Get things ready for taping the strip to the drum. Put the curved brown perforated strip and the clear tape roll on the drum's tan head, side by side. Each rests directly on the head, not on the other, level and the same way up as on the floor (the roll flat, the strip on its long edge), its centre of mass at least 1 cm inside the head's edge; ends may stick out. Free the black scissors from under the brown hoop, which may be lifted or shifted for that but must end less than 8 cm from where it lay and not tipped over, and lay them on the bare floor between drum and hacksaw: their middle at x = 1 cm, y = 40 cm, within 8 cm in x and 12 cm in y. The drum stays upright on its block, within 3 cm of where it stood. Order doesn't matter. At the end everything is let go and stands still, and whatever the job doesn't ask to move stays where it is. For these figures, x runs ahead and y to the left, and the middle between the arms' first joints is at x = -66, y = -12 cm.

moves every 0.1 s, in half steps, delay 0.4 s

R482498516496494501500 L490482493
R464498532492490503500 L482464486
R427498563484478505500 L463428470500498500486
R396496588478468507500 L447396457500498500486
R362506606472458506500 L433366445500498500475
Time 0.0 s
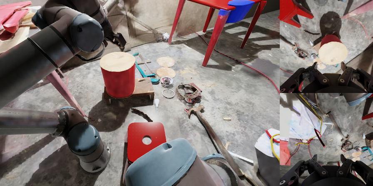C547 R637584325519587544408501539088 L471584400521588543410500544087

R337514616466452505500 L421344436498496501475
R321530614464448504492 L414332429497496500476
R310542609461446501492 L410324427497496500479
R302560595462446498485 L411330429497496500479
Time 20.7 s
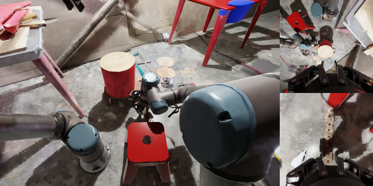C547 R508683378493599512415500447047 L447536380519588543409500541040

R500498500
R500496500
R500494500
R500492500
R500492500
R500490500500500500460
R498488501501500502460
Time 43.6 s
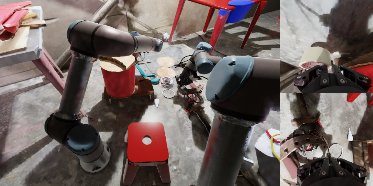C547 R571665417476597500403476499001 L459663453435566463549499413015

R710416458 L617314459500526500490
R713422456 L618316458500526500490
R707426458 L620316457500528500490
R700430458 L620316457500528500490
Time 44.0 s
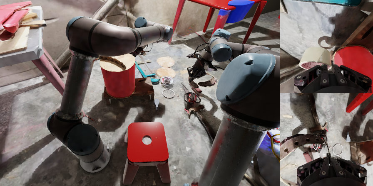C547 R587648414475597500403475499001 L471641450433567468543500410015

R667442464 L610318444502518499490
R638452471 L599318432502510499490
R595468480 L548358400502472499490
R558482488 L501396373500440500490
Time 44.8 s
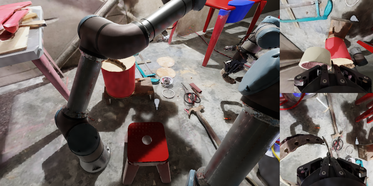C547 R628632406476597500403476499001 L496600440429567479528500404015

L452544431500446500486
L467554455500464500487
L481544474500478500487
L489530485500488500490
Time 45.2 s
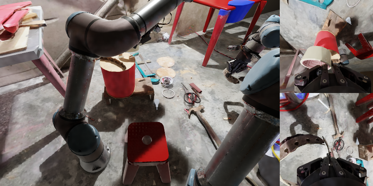C547 R632631405476597500403476499001 L490594422442567453563500422013

L494518492
L496508495
L498504497
hold
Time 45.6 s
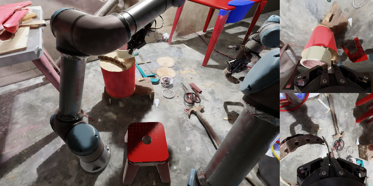C547 R632631405476597500403476499001 L485599415451567444576500435013

hold
hold
L500498500500500500532
L500498500500500500532
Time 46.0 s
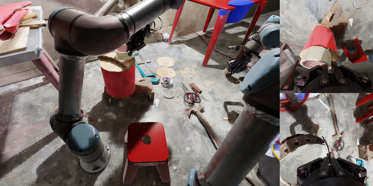C547 R632631405476597500403476499001 L485601415452567443577500436013

L500498500500500500532
L500498500500500500532
L508476507500500500523
L513456515500500500508
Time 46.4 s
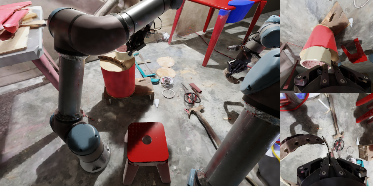C547 R632631405476597500403476499001 L484601415452567443577500436013

L531420532502506499500
L549390546500510497500
L583404556505540489500
L611426560506568481500
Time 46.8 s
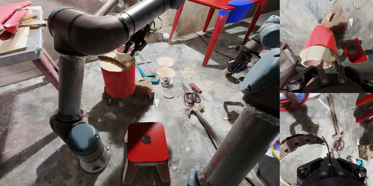C547 R632631405476597500403476499001 L484600415453567443577500436045

L631464558508592474500
L646492554509608471500
L654514551510616470500
L661528548510620470500
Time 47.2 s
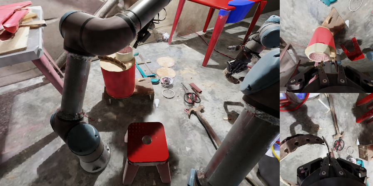C547 R632631405476597500403476499001 L490589420451568446573499432045

L664542538510624470500
L668554533509624471500
L673576520508624477500
L678594509507624482500
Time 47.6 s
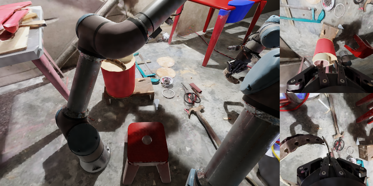C547 R632631405476597500403476499001 L506587426442576472539495408045

L675614491507616490500
L671630479506610495500
L664642467506602501500
L660648462505598504500
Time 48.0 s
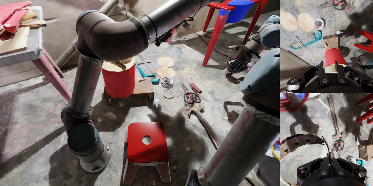C547 R632631405476597500403476499001 L526594431446584504487497401045

L657652457506594505500
L656654456506594505500
L650660457506590505500
L645664458508588507500
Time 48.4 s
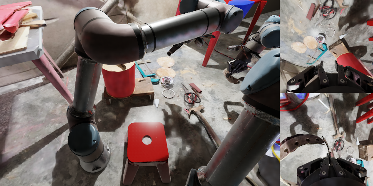C547 R632631405476597500403476499001 L547608429457585530444501417045

L634676464508582507500
L625684468509576506500
L607684474511566505500
L592682480511558505500
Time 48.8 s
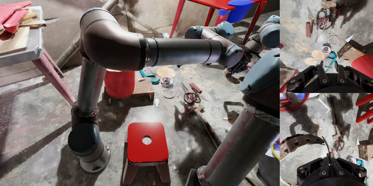C547 R632631405476597500403476499001 L564624425469584545419501441045

L568656485510546503500
L550630491508536504500
L531590495505522504500
L518556497504514502500
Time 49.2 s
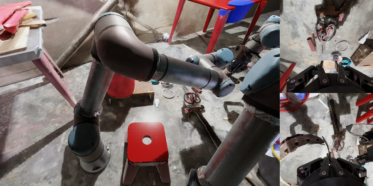C547 R632631405476597500403476499001 L580645421484582555404501471045

L509532499501508502500
L503518498
L503510498
L502508499
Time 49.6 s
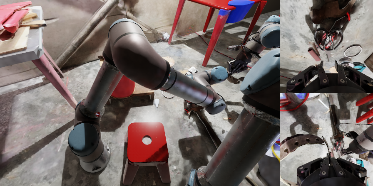C547 R632631405476597500403476499001 L588663420494579560401500489045

L502506499
L500506497
L500504497
L500504497
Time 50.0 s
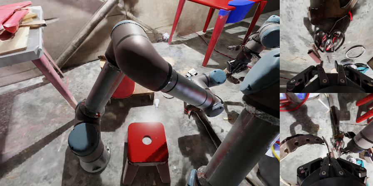C547 R632631405476597500403476499001 L589666419495579561400500492045

L500504497
L502504499
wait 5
L498512504500498500500
L495522511
L491540519502496499500
L490554527502494499500
L488562531
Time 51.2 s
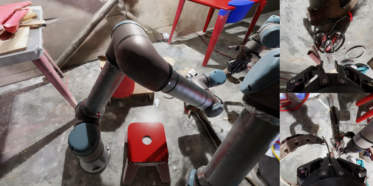C547 R632631405476597500403476499001 L589667419495579561400500493045

L488568531
L490562527
L492556523
L495540516
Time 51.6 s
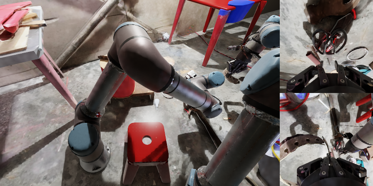C547 R632631405476597500403476499001 L589671421495579561400500492045

L495526511
L495514506
L496506505
L497502502
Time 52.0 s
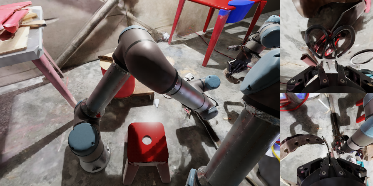C547 R632631405476597500403476499001 L588678424494579561400500490045

hold
hold
hold
hold
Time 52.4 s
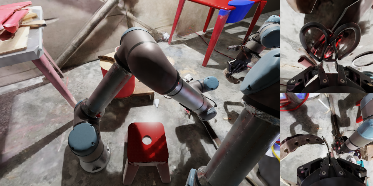C547 R632631405476597500403476499001 L588681425494579561400500490045

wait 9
L502500499500500500460
L500500497500500500460
L500500497500500500460
hold
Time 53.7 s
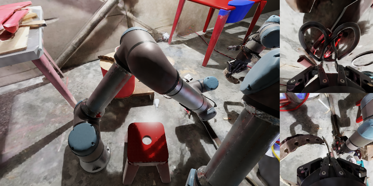C547 R632631405476597500403476499001 L588681425494579561400500490045

L500500497500500500468
L500500497500500500473
L502478499500500500473
L500454500500500500473
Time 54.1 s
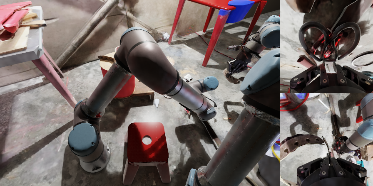C547 R632631405476597500403476499001 L587681425494579561401500490029

L497406502500498500490
L495364506
L466338528500482500490
L437326546501470502490
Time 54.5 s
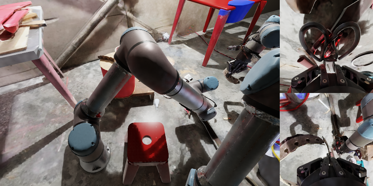C547 R632631405476597500403476499001 L587681425494579561401500490027

L394350572503450500490
L361376591503436500490
R480506503 L336406605504426502490
R459514508 L319428612504420502490
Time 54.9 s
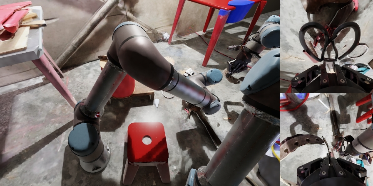C547 R632631405476597500403476499001 L587670425493579561401500489027

R413528517 L308448610504418502490
R377540525 L301460608505418504490
R342552531 L296474600505418504490
R318560536 L290484592505420504490
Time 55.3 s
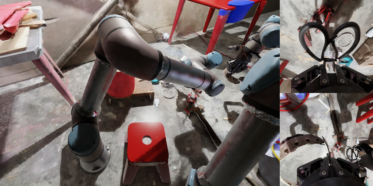C547 R632631405476597500403476499001 L571652436477578558407499464027

R302566538 L285500583504424505490
R295568538 L283510572504426505490
R291570539 L281520566504428505490
R289574540 L279526560504430505490
